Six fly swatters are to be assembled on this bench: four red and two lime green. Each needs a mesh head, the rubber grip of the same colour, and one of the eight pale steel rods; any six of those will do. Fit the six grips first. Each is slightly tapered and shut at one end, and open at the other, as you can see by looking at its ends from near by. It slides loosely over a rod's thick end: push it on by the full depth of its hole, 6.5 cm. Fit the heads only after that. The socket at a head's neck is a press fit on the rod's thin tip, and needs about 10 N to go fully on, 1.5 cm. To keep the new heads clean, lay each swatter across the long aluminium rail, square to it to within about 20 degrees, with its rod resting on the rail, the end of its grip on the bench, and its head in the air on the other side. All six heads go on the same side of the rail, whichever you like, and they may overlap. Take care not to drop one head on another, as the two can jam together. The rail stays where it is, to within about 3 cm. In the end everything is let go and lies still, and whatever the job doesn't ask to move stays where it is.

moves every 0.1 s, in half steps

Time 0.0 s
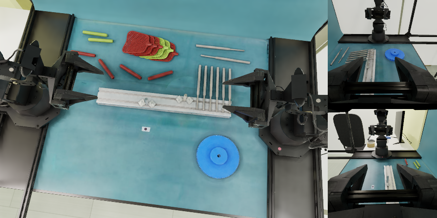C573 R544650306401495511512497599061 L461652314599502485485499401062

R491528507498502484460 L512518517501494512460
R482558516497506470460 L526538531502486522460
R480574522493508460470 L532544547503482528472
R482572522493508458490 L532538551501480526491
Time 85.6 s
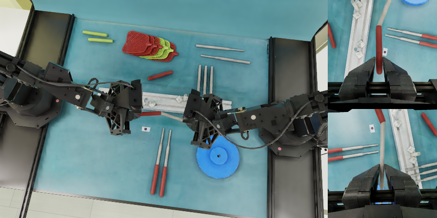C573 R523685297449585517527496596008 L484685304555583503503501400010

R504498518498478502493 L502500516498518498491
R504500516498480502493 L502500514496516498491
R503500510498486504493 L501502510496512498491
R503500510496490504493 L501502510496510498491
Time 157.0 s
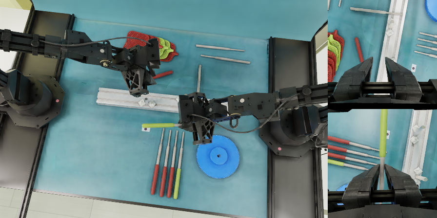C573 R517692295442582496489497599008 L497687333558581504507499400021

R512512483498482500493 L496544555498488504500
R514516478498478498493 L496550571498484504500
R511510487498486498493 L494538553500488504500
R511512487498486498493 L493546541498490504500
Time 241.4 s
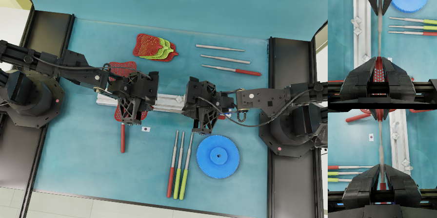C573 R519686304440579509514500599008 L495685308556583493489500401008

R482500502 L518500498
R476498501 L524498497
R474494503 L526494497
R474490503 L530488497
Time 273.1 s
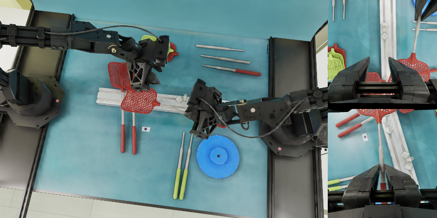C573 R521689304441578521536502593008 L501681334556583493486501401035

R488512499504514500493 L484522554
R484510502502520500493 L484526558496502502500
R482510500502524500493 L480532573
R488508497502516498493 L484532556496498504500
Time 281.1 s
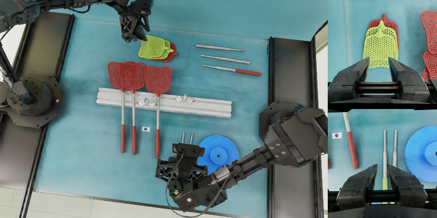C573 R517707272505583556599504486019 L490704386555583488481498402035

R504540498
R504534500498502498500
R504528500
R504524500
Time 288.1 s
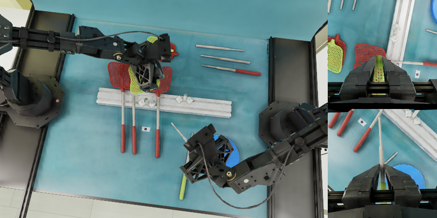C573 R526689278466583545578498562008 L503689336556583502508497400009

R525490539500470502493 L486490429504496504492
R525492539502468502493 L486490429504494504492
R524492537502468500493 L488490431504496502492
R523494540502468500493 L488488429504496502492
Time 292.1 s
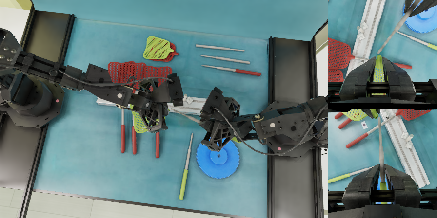C573 R532683295450583525548503588008 L507685306551586510518500402009

R496500498
R496498498
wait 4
R498500498504494500493
R500498498508488497493
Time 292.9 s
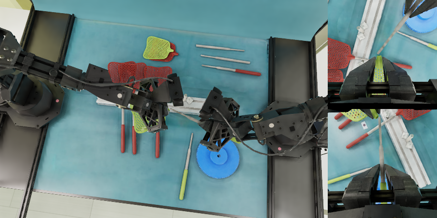C573 R532684295450583525547502588008 L507685306551586510518500402009

R500498498509484495493
R498498498510484497493
R498498496506490499493
R496498496502492500493
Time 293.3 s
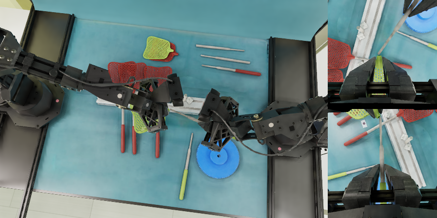C573 R532684296451583525542498590008 L506685306551586510518500402009

R498500500502490500493 L500500500500504500492
R498500504502486502493 L500500500500508500492
R501500510504480504493 L500498502502514498492
R502500518505478506493 L500498504500518496492
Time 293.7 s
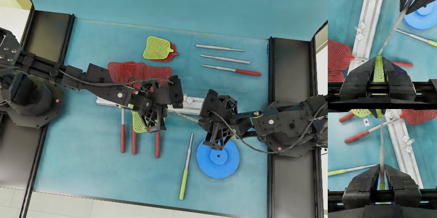C573 R532684296449583522534496594008 L506686306550586507512501401009

R502502520503478508493 L500496504499520494492
R502500520501478510493 L500492504497518494492
R502500518501480508493 L502490502497518492492
R500500518501484508493 L502490502497518492492
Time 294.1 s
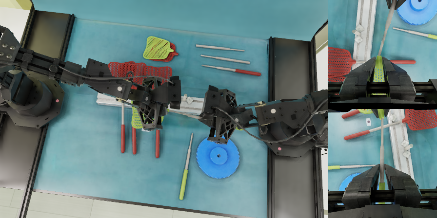C573 R532685300445582516522496597008 L506686307552586501499502400009

R499500512499488508493 L502488500497512492492
R499498512499488508493 L502488498497510494492
R499498512499488508493 L502488498497514494492
R499498512497494506493 L502488500497510494492
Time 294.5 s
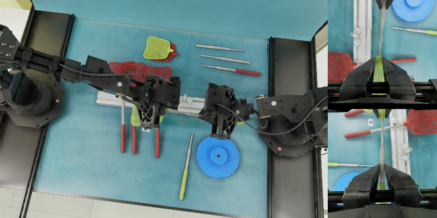C573 R532685302442581511514496599008 L506686307552585497491502400009

R497498508495498507493 L500488500495506494492
R496498504494500505493 L502488498495504494492
L500490498497502494492
L500488498
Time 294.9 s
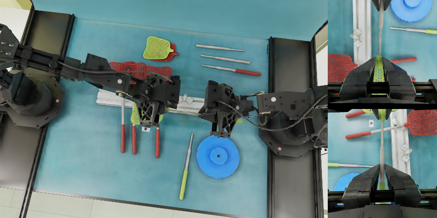C573 R532685302441580509513498599008 L507686307553584495489501401009

L500490498
L500488498
L498490498
L498490498
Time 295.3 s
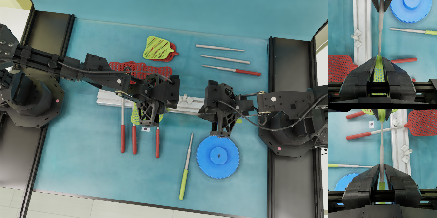C573 R532685302440580509514499599008 L507686307554584495489501401009

L500492498
L498492498
R504502502 L498496498
R504502502 L498496498
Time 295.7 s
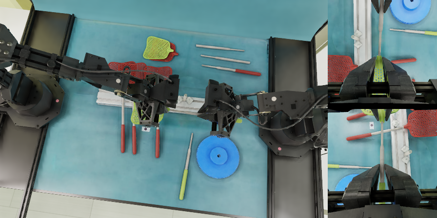C573 R531685302440579509514499599008 L507685307555583494488501401009

R504504502
R502504502
R504506502
R502504500
R504504500
R504504500
R504504500
R502504500
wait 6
R492502499 L508502499
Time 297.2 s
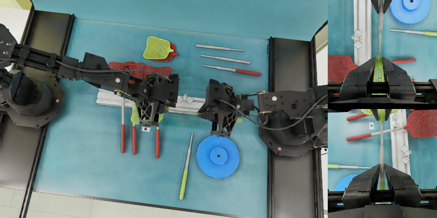C573 R531685302439579509514499599008 L507684307555583494489500401009

R486502500 L516502498
R484498502 L516502498
R480494500 L524500497
R474488501 L528498497
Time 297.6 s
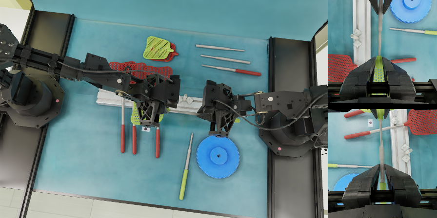C573 R531688303442581509514499599008 L507686307553585494489500401009

R470484499 L534494494
R470478501501500508493 L534490494
R466470500501498512493 L536484494499500492492
R462466500501498512493 L540482493499500492492
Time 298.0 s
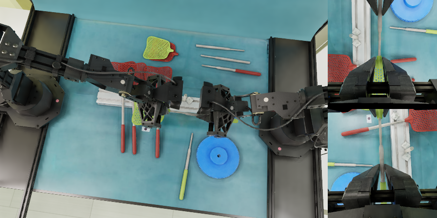C573 R532690303445583510514498599008 L507687307551586495489500401009

R462462500500498514493 L538482496499500492492
R462458500500498516493 L536480496499500490492
R462456500502498516493 L534478496499500488492
R462456498502498516493 L534480496499500488492
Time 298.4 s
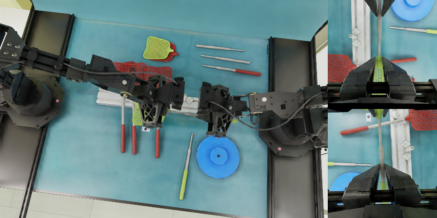C573 R531691303447584509515498599008 L508688306550586495489500401009

R462454498502498518493 L534480496499502488492
R462456498500498518493 L534480496499502488492
R464456498500498518493 L534480496499500488492
R464454498500498518493 L534480498499500488492
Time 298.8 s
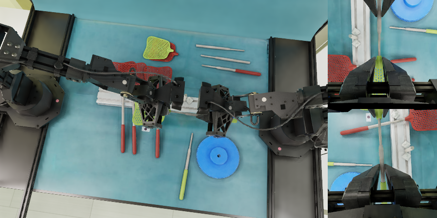C573 R531691303447584509514498599008 L508687306550586495489500401009

R464456498500500518493 L534480496499500488492
R464456498500500518493 L534480498499500488492
R464456498500498518493 L534480496499500488492
R464456498500498518493 L534480496499500488492
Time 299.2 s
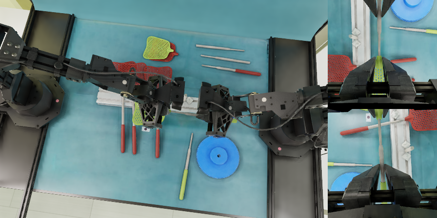C573 R531691303446584509515498599008 L508687306550586495489500401009

R464452498500498518493 L534480496499500488492
R464450500502498518493 L534480496499500488492
R462446500502498518493 L534482496499500488492
R462442500502498518493 L534482496499500488492
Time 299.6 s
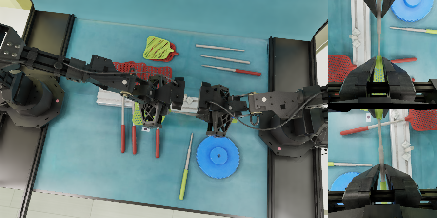C573 R531691303447584510515498599008 L508687306550586495489500401009

R462440498500498518493 L534482496499500488492
R462438498500498518493 L534482496499500488492
R462440498500498520493 L534482496499500490492
R462442498502498520493 L532482496499500490492
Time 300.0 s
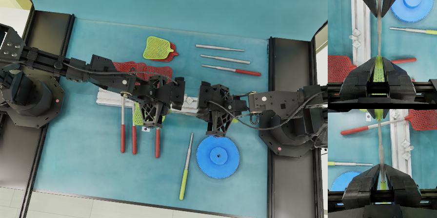C573 R531690303448585509515498599008 L508687306551586495489501401009

R460444499502498520493 L532482496499500490492
R462444498502498520493 L532484496499500490492
R462446498500498520493 L530484497499500490492
R462446498500498520493 L530484497499500490492
R462446498500498520493 L530484497499500490492
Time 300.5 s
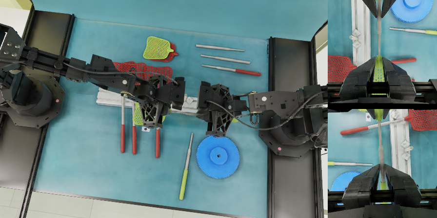C573 R531690303448585510515498599008 L508687306551586495489501401009

R462446498500498520493 L530484497499500490492
R462446498500498520493 L530484497499500490492
R462446498500498520493 L530484497499500490492
R462446498500498520493 L530484497499500490492
R462446498500498520493 L530484497499500490492
R462444500502498520493 L530484497499500490492
R462440500502498520493 L530484499499500490492
R462438500502498522493 L530484499499500490492
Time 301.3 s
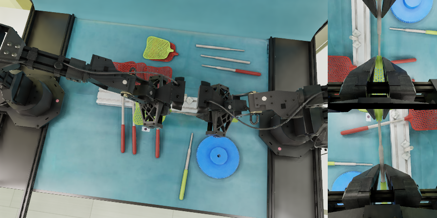C573 R531689303448585509515498599008 L508687306551586495489501401009

R462436498502498522493 L530484497499500490492
R466438498501498522493 L526484497497500490492
R470442497501498522493 L520486498499500490492
R473444497501498522493 L516486500499500490492
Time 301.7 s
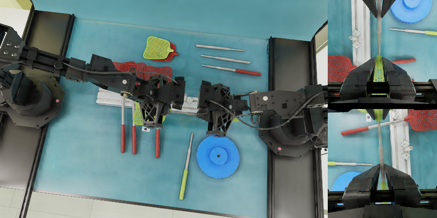C573 R531688303447585510515498599008 L508686306551586494489500401009

R477450497500498520493 L512488501499500490492
R481456496502498520493 L508492501499500492492
R487464495502498518493 L504494502499500494492
R487468495500496516493 L504498502
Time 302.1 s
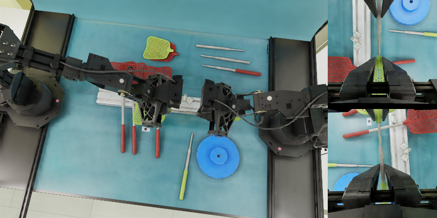C573 R531686303444582510515498599008 L508684306554584494489500401009

R485470496499496512493 L504502502
R485474496499498510493 L506502501
R485474496501498510493 L506502501
R485474496501498510493 L506504501
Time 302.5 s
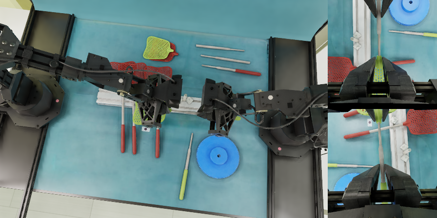C573 R531686303443582510515499599008 L508684306554584494489500401009

R485474496501498510493 L506504501
R485474496501498510493 L506504501
R485474496501498510493 L506504501
R489484495501498510493 L504502502
R493492495501498510493 L502502502
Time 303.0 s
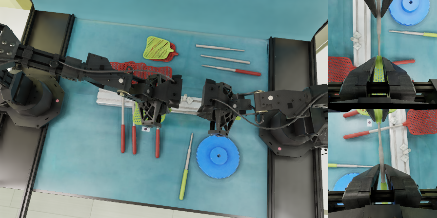C573 R531686303443581510515498599008 L508684306554584494488500401009

R493492495499498508493 L502500502500500498528
R493490495499498508493 L502500502500500500528
R493488495501498506493 L500500502500500500520
R494486497
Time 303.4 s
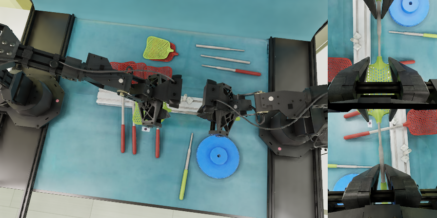C573 R531686303442581510515498599008 L509684306555583494488500401035

R493486495
R493486495
R493488495
R494490497 L499478522
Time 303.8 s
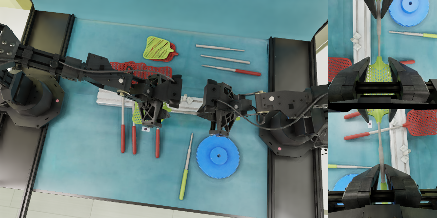C573 R531686303441580510514498599008 L508684306555583493488500401035

R494492497 L499456542
R494492497 L499448548
R494504497498506502493 L499466561
R492514499498512502493 L496486569500502498500
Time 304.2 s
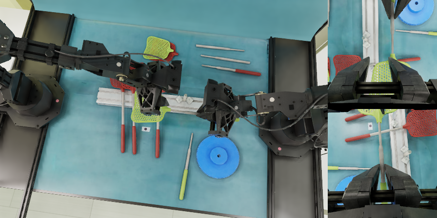C573 R530685303440579511517500599008 L508679315554584493487501401035

R494526499500514500493 L491500578
R498526498502508498493 L490508557
R496524500502514496493 L488514556498500500500
R493522505500522496493 L488518558
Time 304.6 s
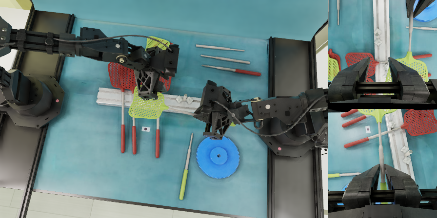C573 R529688302440578516527501596008 L506680327554584493485501401035

R488520503500526496493 L486520574498502498500
R490510503502516498493 L490516557
R489508505502516498493 L490516555
R487508508502522498493 L488520558496502500500
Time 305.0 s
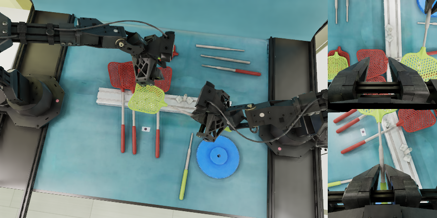C573 R527689303443579523540502592008 L504682338555583491483501401035

R483508506500528500493 L484526572
R488508503502518500493 L486524558
R487506506502518498493 L488530556496498504500
R485508506502522498493 L488536558496502504500
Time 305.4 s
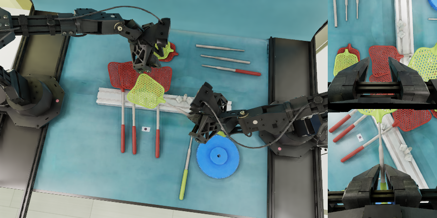C573 R524690303446578530553504585008 L502684349556582491482501402035

R483508506502528500493 L486540572496502504500
R489506505502518498493 L488532556496500504500
R489506505502518498493 L490528555
R487506508502524500493 L493526559
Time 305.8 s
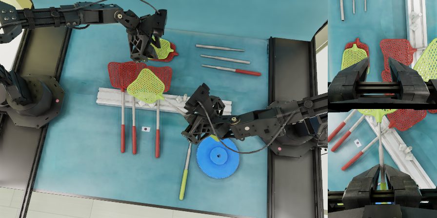C573 R521691303450578537564505577008 L499689360555583490481500402035

R485506508502528500493 L491528576496502502500
R489502505502518500493 L495518559
R489504507502520500493 L494522555
R487506508502524500493 L497526559
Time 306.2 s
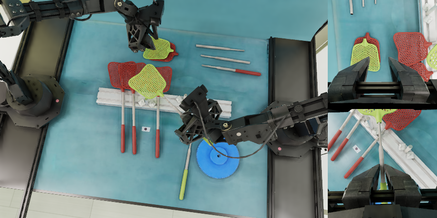C573 R519691303455578543574506567008 L497692371554583489480500402035

R485508508502528500493 L494532573496502500500
R489506507504520500493 L496524557
R489504507504522500493 L497538545
R487506508502526500493 L500556534498504498500
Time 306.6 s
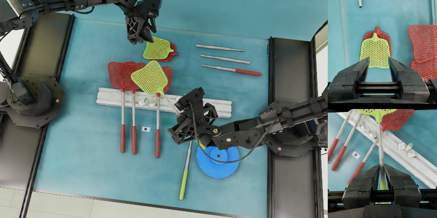C573 R516692304461578549583507555008 L496698380554583488478499402035

R485506508502528500493 L500568538
R483510508502534500493 L499548528
R481512508500542502493 L502522514
R481516508502544502493 L504508502
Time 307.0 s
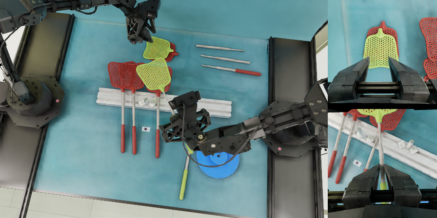C573 R512695304471578556593509535008 L495704385554583487478500402035

R483516510502546502493 L506506499
R485518510502546502493 L504506500
R487520510502546502493 L504504500
R491524511502546502493 L504502500
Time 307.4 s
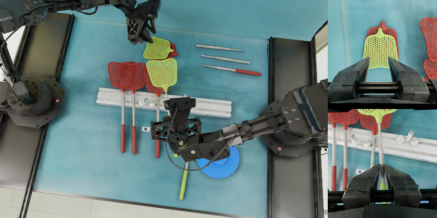C573 R509699304486577562599511508008 L495705385554583487478499402035

R494530515502544500493
R498546514504528500493
R502554518504514498493
R504550518502506498493
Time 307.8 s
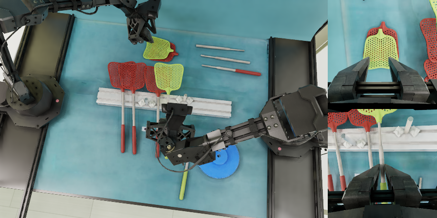C573 R507707304494577563599512494008 L496705385554583487478499402035

R504542518
R508536519
R512524519506502497493
R514520517506502497493
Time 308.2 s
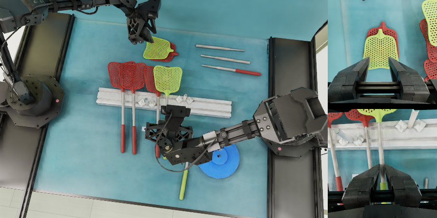C573 R506713305494577563599513494008 L496705385554583487478499402035

R514518513504502496493
R511516511
R513516509504502496493
R513516507
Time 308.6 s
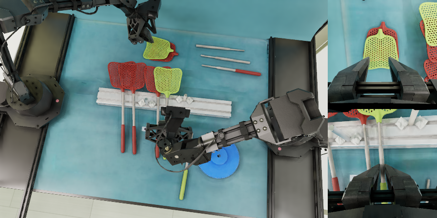C573 R506716305494577563599513493008 L496705385554583487478499402035

R513516507
R513514507
R513508507504500496493
R513504507
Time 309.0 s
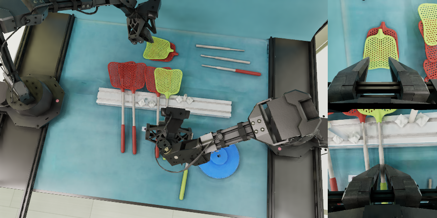C573 R506717304494577563599513493008 L496705385554583487478499402035

R513502509504500496493
R513502507
R513504507504500496493
R513502509
R511502509
